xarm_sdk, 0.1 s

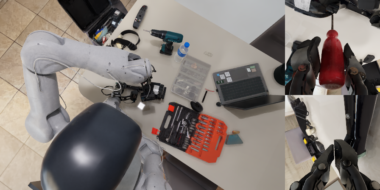R 344 191 48, 80 25 -54, -52 -15 -84, 0. L 390 67 221, 13 -3 -99, -69 71 -11, 32. Camera 199 -61 1086, 14 10 -99, 56 -83 0
right.set_servo_cartesian([343.8, 190.6, 48.5, -122.9, 0.5, -73.3])
right.set_gripper_position(0)
left.set_servo_cartesian([389.9, 66.9, 221.2, -173.8, 4.3, -135.3])
left.set_gripper_position(229)

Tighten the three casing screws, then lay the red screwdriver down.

right.set_servo_cartesian([340.6, 188.4, 39.5, -124.2, -0.1, -73.0])
left.set_servo_cartesian([390.3, 68.6, 220.1, -173.8, 3.6, -140.7])
left.set_gripper_position(0)
